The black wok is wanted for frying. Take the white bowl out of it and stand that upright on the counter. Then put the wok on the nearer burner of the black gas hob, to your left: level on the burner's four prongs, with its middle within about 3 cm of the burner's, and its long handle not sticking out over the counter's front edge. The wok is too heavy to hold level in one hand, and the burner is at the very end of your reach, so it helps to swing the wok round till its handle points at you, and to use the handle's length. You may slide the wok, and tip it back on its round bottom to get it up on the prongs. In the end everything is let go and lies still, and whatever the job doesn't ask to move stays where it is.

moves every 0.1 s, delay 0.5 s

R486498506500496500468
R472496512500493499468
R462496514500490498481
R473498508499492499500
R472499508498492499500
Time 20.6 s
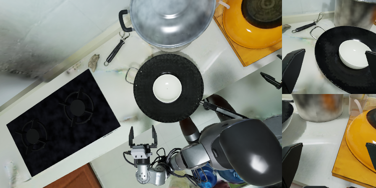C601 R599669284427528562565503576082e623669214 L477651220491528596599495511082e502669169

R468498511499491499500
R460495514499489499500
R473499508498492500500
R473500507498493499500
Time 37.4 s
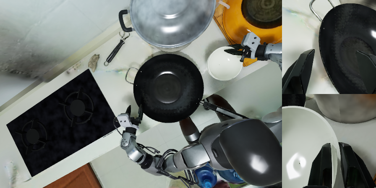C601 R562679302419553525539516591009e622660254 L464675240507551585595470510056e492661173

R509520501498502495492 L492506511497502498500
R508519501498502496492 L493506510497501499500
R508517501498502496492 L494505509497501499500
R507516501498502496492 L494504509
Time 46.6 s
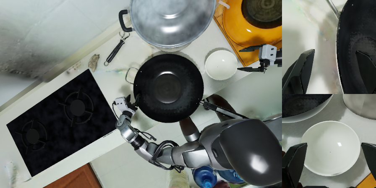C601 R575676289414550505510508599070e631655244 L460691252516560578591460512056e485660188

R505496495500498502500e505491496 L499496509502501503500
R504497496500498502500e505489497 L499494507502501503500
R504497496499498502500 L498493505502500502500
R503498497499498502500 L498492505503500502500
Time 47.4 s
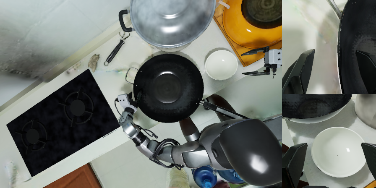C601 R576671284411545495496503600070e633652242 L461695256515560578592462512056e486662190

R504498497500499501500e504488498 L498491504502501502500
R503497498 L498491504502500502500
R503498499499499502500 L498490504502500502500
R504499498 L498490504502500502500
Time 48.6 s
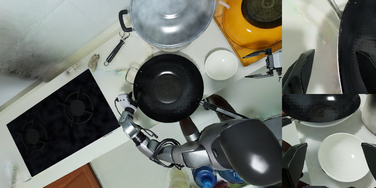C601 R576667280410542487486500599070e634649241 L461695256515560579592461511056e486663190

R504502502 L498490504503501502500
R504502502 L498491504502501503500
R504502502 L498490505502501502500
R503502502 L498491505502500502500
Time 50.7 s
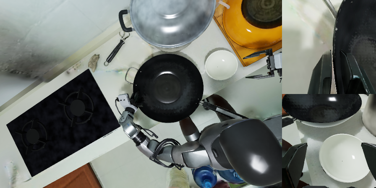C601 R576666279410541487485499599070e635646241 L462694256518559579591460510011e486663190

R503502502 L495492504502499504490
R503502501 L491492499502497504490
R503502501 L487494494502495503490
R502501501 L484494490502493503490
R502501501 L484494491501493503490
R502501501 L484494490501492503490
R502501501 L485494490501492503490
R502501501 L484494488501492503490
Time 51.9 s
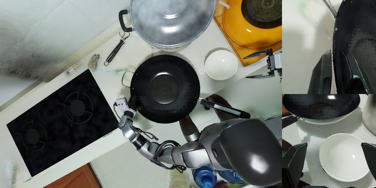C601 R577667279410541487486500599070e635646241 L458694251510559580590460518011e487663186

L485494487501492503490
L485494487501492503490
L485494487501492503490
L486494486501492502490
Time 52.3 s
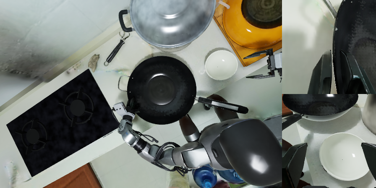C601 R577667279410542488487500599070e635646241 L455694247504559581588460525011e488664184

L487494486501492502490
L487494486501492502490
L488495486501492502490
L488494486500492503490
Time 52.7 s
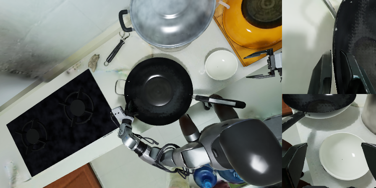C601 R577667279410542488487501599070e635646241 L452694242497559581586460532011e489664181

L489494485500492503490
L490494485500493503490
L490495484501492502490
L489495484500492502490
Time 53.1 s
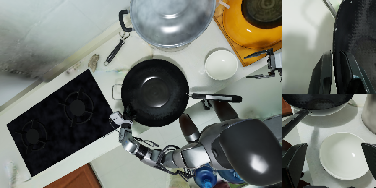C601 R577667280410542488487501599070e635646241 L449694237490558581583460539011e491664178

L490495484500492502490
L490495484500493502490
L492495484501493502490
L492495485501493502490
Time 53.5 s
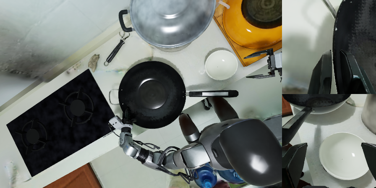C601 R577667280410542488487501599070e635646241 L447694231483558579579460546011e493665176

L493494487501494503490
L493494488500495503490
L494494490500495503490
L494495491500496502490
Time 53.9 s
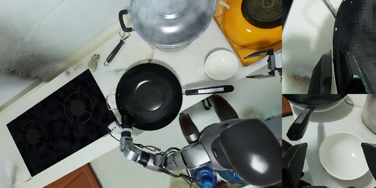C601 R577667280410542488487501599070e635646241 L444694226476558578575460553011e495666173

L495495492500496502490
L495495492500497502490
L495495492500497502490
L495495493500497502490
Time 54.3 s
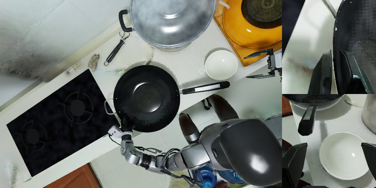C601 R577667280410542488487501599070e635646241 L443694221471558576571460558011e497666172

L496496493500497502490
L496496494500497502490
L497496494500498502490
L496496494
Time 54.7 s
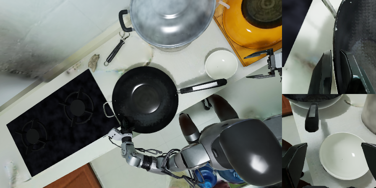C601 R577667280410542488487501599070e635646241 L442694219467558575568460561011e498667171

L496496494500498502490
L496496495500498502490
L497496494500497502490
L497495494500498502490
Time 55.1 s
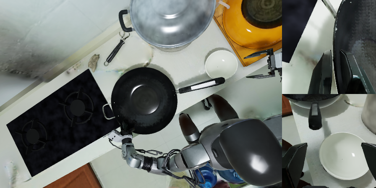C601 R577667280410542488487501599070e635646241 L442694217465558574567460563011e498667170

L496495494500498502490
L496495495
L496496495500498502490
L497496495500498502490
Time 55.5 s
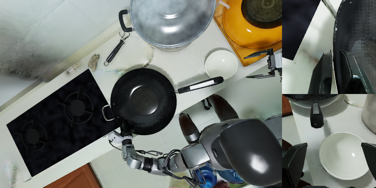C601 R577667280410542488487501599070e635646241 L442694215464558573565460564011e499667169

L497496496
L497495497
L497495498
L497496499
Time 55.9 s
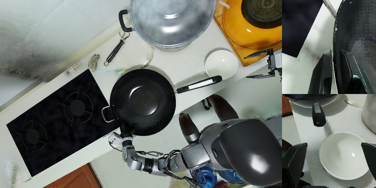C601 R577667280410542488487501599070e635646241 L441694213462558572564460566011e500667169

L497496499
L498496499
L498496499
L497496499
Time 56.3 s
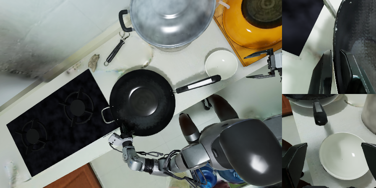C601 R577667280410542488487501599070e635646241 L441694212461558572563460567011e500667169

L498496499
L498496499
L498496499
L497496499
L497496499
L498496500
L498496500
L498496500500500502540
L498497499500500502540
L501498501500501500535
L502500501500501499515
L503500502
L503499502
L503499502
L503500502
L503500502
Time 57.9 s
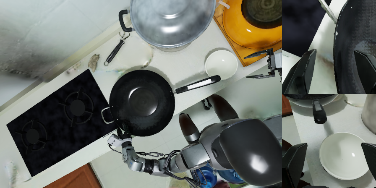C601 R577667280410542488487501599070e635646241 L440693211458558570562463569052e500667168

L503500502
L503495498
L504490495
L504486492
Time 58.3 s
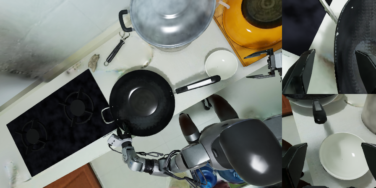C601 R577667280410542488487501599070e635646241 L439693211457558570562463569054e500667168

L504484493
L504485493
Re501492502 L504485493
Re501491502 L503488496
R493500498499498502500 L503489495502501501500
R488501496499497503500 L503489492502501502500
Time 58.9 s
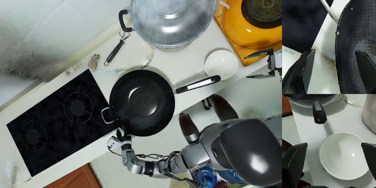C601 R577667280410542488487501599070e635645241 L440690209457558569562463569054e500666167

R485503494499496502500 L503488490
R484504492499496501500 L502488489501501502500
R483505492500496501500 L502487489
R484505492499496501500 L502486489501501503500
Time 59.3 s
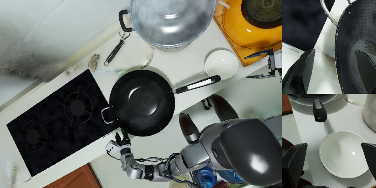C601 R577667279410543488487500599070e635644241 L440686206457558569562464569054e500663165

R487505494499497500500 L502489492
R488505494499497500500 L502490491502501503500
R488506494499497500500 L502491488501500502500
R486506493500496500500 L501490486501500503500
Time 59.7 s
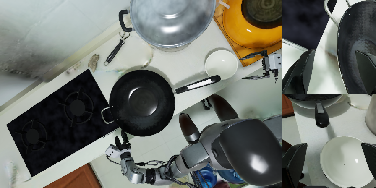C601 R573668278410540484483500599070e634645243 L441682201455557569563465569054e502661163

R486507493499496500500 L501490486501500503500
R486506492499497501500 L500490485501499504500
R486507492498497501500 L500491484501499503500
R487506493499497500500 L501491486501499503500
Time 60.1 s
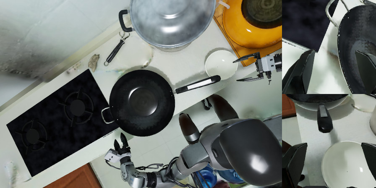C601 R568669276410540481480500598070e633646244 L441678198454555570565467569054e503660161

R488506494 L501491486501499503500
R490507494499498500500 L501491485501499503500
R490507494 L501490484500500503500
R489506495499498500500 L501491483500500503500
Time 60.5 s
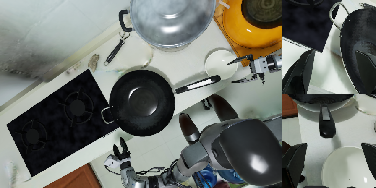C601 R564671274410539478476500597070e632647246 L441675194451552570566470569054e505658158

R490506495 L501491484501499503500
R490506495500498499500 L501491485501499503500
R491506495500498500500 L501492485501499503500
R493504495 L501495488
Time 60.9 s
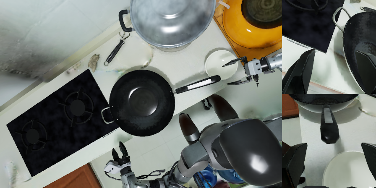C601 R560673272411538476474500597070e631649248 L441671189448550569567473569054e507656157

R494504496 L501496489
R494503496 L501496490500499501500
R493503496500498500500 L501495489
R494503496 L501494490500500502500
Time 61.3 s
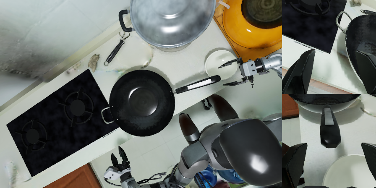C601 R557674271411538475473500596070e630651249 L441668185445547569568476570054e508655155

R494503497 L502496489
R495503497 L502496491500500502500
R495503497 L502497491
R495503497 L502497492
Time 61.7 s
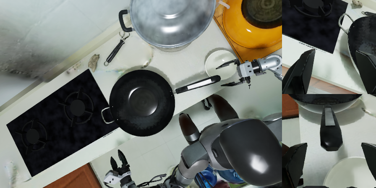C601 R555676271411538474472500596070e629652249 L441666182444545569568477570054e509654155

R495502497 L501497492500499500500
R496501497 L501497493
R496501496 L501497493
R495501496500498500500 L502498493500500500500
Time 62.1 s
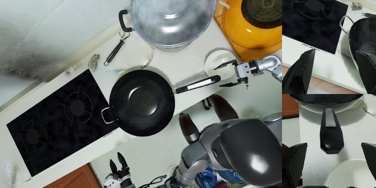C601 R554677270411538473471500596070e628653250 L441664179443544569569480570054e510653154

R495501497 L502497494
R496501497 L501497494500500501500
R497502497 L501498493
R496502497 L502498494
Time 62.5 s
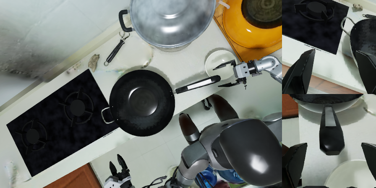C601 R553677270412538473471500596070e628654250 L441663177441543569568480570054e510653154

R496502497 L502498493500499500500
R496501497 L502497493
R496501497 L502498493
R496500497 L502499494
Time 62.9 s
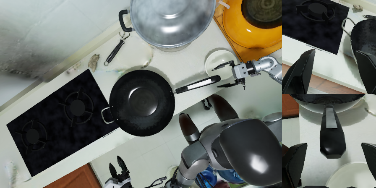C601 R552678269412538472470500595070e627654251 L441663176441542569568481570054e511652153

R497500497 L502500496
R498499498 L502500497
R498499498 L502500497
R498499498 L502500497
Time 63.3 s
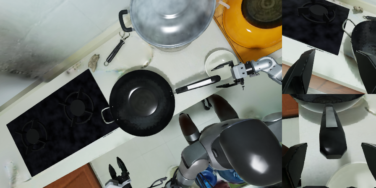C601 R551679269412538473471501596070e627655251 L441662175440541569568482571054e511652153

R498500498 L502500497
R498499498 L502501497
R499500498 L502501497
R499500498 L501500498
R499500498 L501501498
R499500498 L501501498
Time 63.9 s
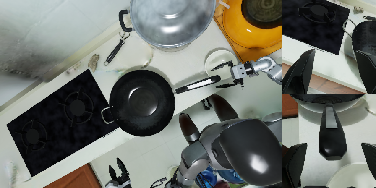C601 R551679269412538473471500596070e627655251 L441661174440541569568482571054e511652153

R499500498
R499500498 L501500499
L502500499
L501500499
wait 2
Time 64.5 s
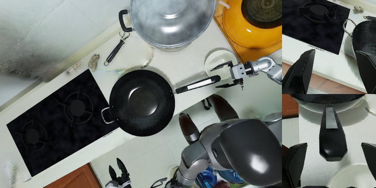C601 R551679269412538472470500595070e627655251 L441661174440541568568482571054e511651153

hold
R497500500500500500460
R495500499500500500460
R496500499499500500460
R499500499499500499464
R500500500500500500476
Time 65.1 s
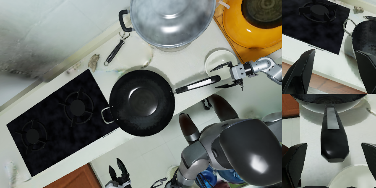C601 R550679269412538472470500595070e627655251 L441661174440541568568482571054e511651153

R500500501500501500477
R491500498500501500477
R483500494
R485501494
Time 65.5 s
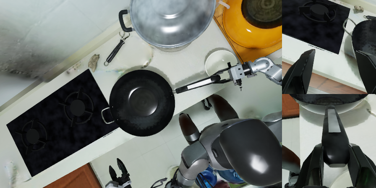C601 R549679268412538471469500595025e626656252 L441661174440542568568481571054e511651153

R486501494
R487501493
R485501492
R491501494
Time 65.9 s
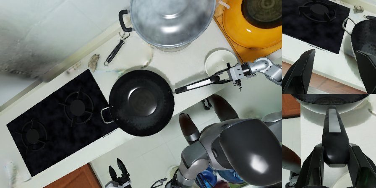C601 R548679267412538471469501595024e625656252 L441661174440542568568481571054e511651153

R493501495
R493501495
R492501495
R493501495
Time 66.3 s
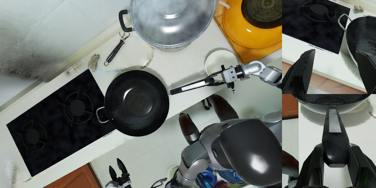C601 R542679265412538472469500595024e623658254 L441661174440542568568481571054e511651153

R493502494
R493502494
R494501495
R497501496
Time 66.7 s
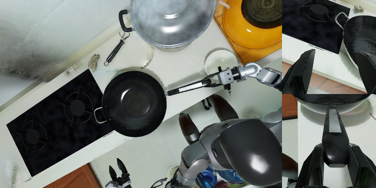C601 R539679264412538472470500595024e622659255 L441661174440542568568481571054e511651153

R499501497
R500501498
R500501498
R500501498
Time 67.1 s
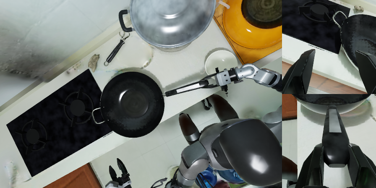C601 R537679263412538472470500595024e620660256 L441661174440542568568481571054e511651153

R500502498
R500501498
R500501499
R500501498
R500501499
hold
R500501499
hold
R496511496499500502490
R492520494498500504490
R484525487498500505490
R480525482499501504490
R477525476499503502490
R477525474498504501490
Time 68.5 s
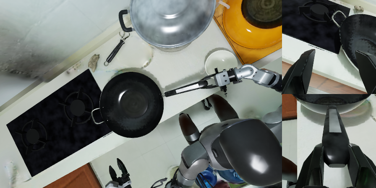C601 R536679262412538472470500595024e619661256 L441661174440542568568481571054e511651153

R479528474498504500490
R479530474499504501490
R481535476499504500490
R481537476499504501490
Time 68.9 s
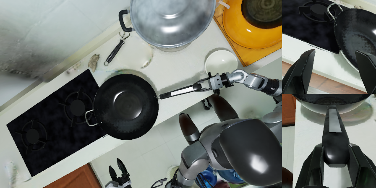C601 R530684258408530473472499596024e615668253 L441661174440542568568481571054e511651153

R481534478499503499490
R481533480499503498490
R480525482499502496490
R480519485499501495490
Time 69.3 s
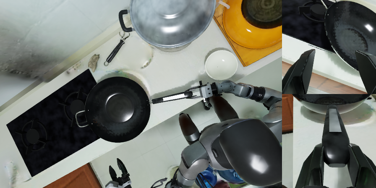C601 R521690250405522478477499597024e610675247 L441661174440542568568481571054e511651153

R479510488500500493490
R479505491500500492490
R478488493500500493490
R476469494500499497490
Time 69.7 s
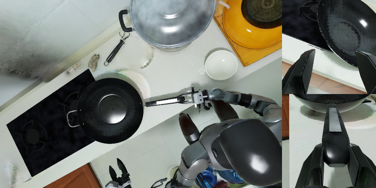C601 R512696244403516483483499598024e603680242 L441661174440542568568481571054e511651153

R474456495500499499490
R474453496499499499490
R472450496500500500490
R471449497500500500490e455488506
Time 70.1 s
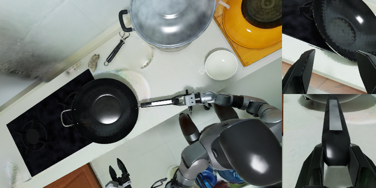C601 R505701242404525485484500599024e595682241 L441661174440542568568481571054e511651153

R468450497500500501490
R466450497501500502490
R464457497501501501490
R462460495501502501490
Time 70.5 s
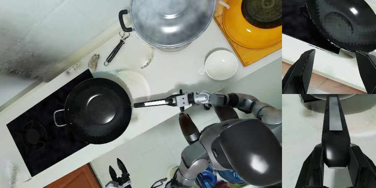C601 R497691242407534485484500599024e585680245 L441661174440542568568481571054e511651153

R468471496
R476479497501502502490
R483485498501502502490
R485486499502502503490
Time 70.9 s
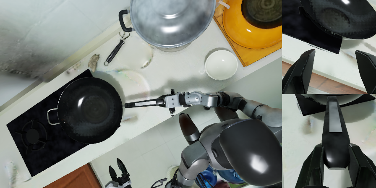C601 R487678242409539486485501599024e569675247 L441661174440542568568481571054e511651153

R488487498502501503490
R489488498503501504490
R489487498503501504490
R489487498502501504490
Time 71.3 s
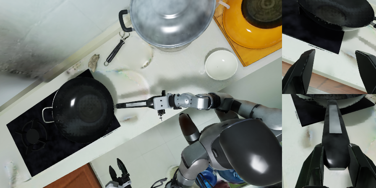C601 R478671241410541488487503599024e558667246 L441661174440542568568481571054e511651153

R489487499502501504490
R491488500502501504490
R494489500502501504490
R496489499502501504490
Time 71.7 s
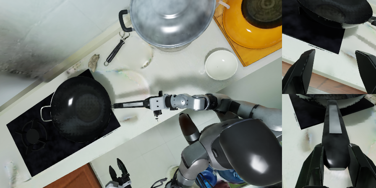C601 R475669240410542488489503599024e555664245 L441661174440542568568481571054e511651153

R496489499502500505490
R496490499502500505490
R496490499502500505490
R496490499502500505490
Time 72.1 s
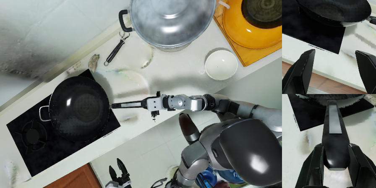C601 R473669240410543489489502599024e554662244 L441661174440542568568481571054e511651153

R496489499502500504490
R496489499502500504490
R496490500502500504490
R497490499501500505490
R497490499502500505490
R497490499502500505490
R496489499502500504490
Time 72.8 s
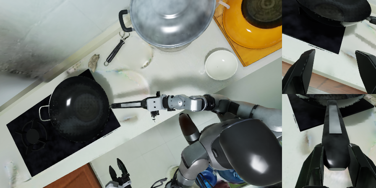C601 R472669240410543489489502599024e554662244 L441661174440542568568481571054e511651153

R496489499502500504490
R488489495502501506490
R479489490502502507490
R473489488502503508490
